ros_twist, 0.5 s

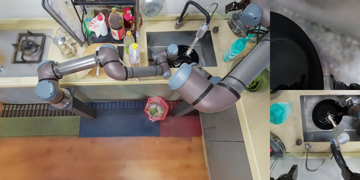R 369 -582 428, 47 -2 -88, 1 100 -1, 88. L 356 -367 -168, 10 -19 -98, -45 87 -22, 48. Camera -292 -25 1095, 31 0 -95, -2 -100 -1

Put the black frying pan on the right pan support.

right_twist: {linear: {x: 0.000, y: 0.000, z: 0.000}, angular: {x: 0.00, y: 0.00, z: 0.00}}
right_gripper: {position: 0.088}
left_twist: {linear: {x: -0.001, y: 0.001, z: 0.005}, angular: {x: -0.01, y: 0.00, z: 0.00}}
left_gripper: {position: 0.000}
